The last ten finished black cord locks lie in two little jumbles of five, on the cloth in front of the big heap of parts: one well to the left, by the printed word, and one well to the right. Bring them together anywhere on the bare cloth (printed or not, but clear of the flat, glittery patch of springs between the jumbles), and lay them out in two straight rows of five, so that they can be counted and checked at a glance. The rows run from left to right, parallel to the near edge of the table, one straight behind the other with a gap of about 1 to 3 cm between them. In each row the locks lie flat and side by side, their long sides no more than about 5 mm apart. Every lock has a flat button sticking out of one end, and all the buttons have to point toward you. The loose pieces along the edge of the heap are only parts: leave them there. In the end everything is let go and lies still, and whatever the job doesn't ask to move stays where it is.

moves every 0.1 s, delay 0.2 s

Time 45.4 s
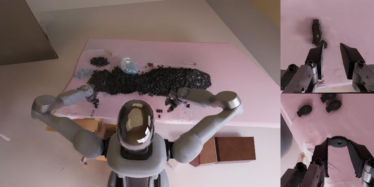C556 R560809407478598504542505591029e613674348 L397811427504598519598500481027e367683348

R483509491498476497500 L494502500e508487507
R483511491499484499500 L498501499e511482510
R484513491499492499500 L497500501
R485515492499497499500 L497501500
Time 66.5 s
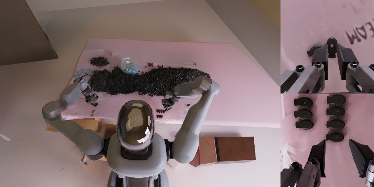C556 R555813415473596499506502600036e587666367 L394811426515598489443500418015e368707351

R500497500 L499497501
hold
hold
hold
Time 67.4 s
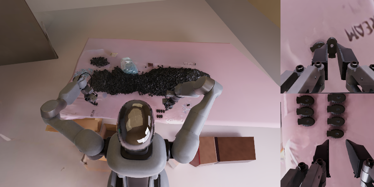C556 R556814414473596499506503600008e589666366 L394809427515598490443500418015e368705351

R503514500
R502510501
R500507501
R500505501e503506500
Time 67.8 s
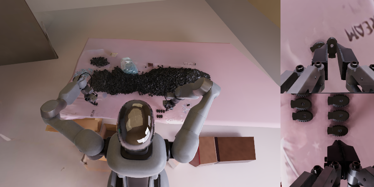C556 R557820413473596499506503600003e589671367 L394809427516598490443500418015e368705351

R498503501e503504499
R498501502
R497501501
R497501501
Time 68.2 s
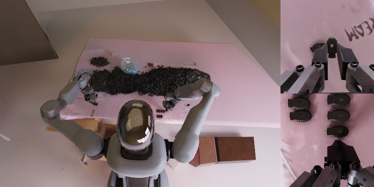C556 R557821414473596499506503600003e590672368 L394809427516598490443500418015e368705351

R496501501
R496500501
R497501500
hold
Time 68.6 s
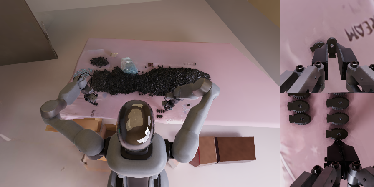C556 R556821414473596499506503600003e589672368 L394809427516598490443500418015e368705351

R500495500
R502489500
R500477501500501500523
R497469501500501500523
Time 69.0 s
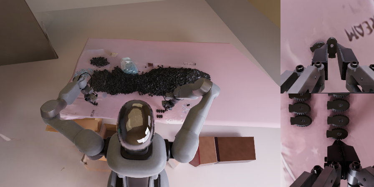C556 R556819414473596499505502600003e589670367 L394809427516598490443500418015e368705351

R496479502500500501517
R498493501500500501505e504497496
hold
hold
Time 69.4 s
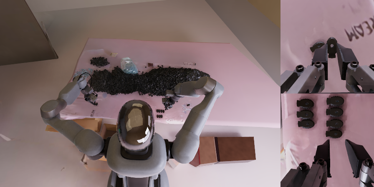C556 R555811414472596499506503600025e590665365 L394809427516598490443500418015e368705351

hold
hold
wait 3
R508496501500500499514 L511498498500498500500
R517491502500500499514 L521497497500495500500
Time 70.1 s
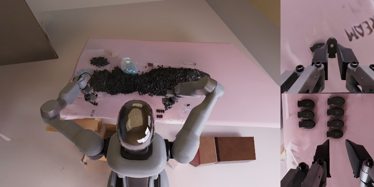C556 R555811414472596499506503600025e592665364 L394809427516598490443500418015e368705351

R527489505501505500510 L541494495499489500500
R533490507501509500500 L554493494499484500500
R542493507501517500500 L566493493498480500500
R549494509502523500500e532505473 L568494492498477500500
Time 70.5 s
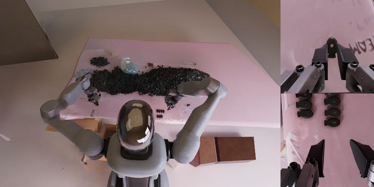C556 R564808415472596500512503599039e596665360 L407808425516598491458499409015e369705352

R553497507502527500500e535508470 L568496492498475499500
R549497509502528501500 L567499490497473499500
R547498510502528501500 L564500490497472499500
R550500509502528500500 L563500491497472499500
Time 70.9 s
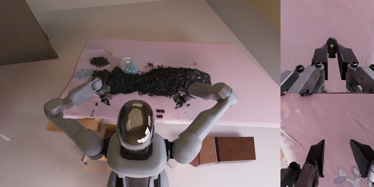C556 R583806419474596512547502588039e607666351 L434807423520598494497495400015e373704357

R551504507501528500500 L560500491497471499500
R551506507501527500500e521518478 L554500493497469502500e552419542
R545509506501522499500e518520483 L553501494497464502500e560428538
R536511507502517500500 L556503493497459503500e558450532
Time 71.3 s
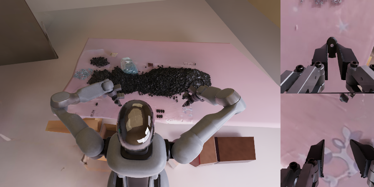C556 R604808422481596522578500563039e614670344 L459806421527596498530489405015e382696367

R524510507502511500500 L560503492496456503500e552474528
R520511503501507499500 L565504488496454502500e550490526
R509506502500503500500 L572505485495455501500e553500525
R504501501 L576505481495457501500e555509525
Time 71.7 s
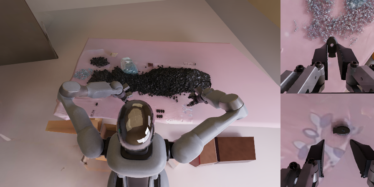C556 R615812424486595527588499548039e618676341 L480806422529595507565486426015e397686377

R500499502 L578505480495461500500e555522523
L577504480496466499500e550534518
L568506486499476498500
L560509494500480497500
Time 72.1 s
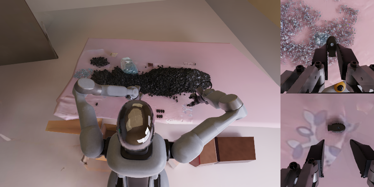C556 R616813424486595527588499547039e618677341 L509808417523596516594482471015e415692385

L549513495500487498500e531548502
L538515498500493499500e522553498
L526516498499496499500
L520513500
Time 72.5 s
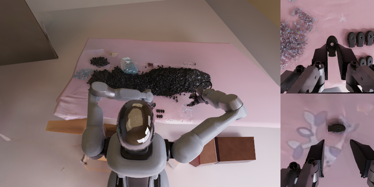C556 R616813425486595527588499547039e618677341 L529813415521595521598480490015e430707388

L509507503e504519496
L503502502e498516497
hold
L502498502
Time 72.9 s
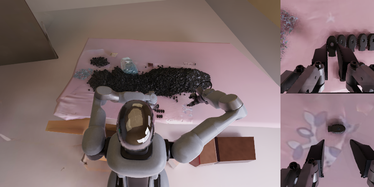C556 R616813425486595527588499547039e618677341 L534817415521595521598480491015e434715387

L502499502
L501499502
hold
hold
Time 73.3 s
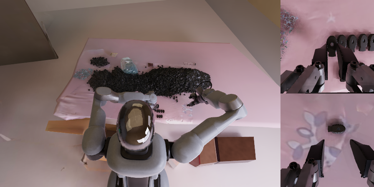C556 R616813425486595527588499547039e618677342 L534817415521595521598480491015e433717387

hold
R498505505 L501502499500499500500
R496511509500501500500 L502505498
R496514509 L501507498500499500500e497521495
R498515507500501499500 L500508499e495524493
R499512504 L499508498
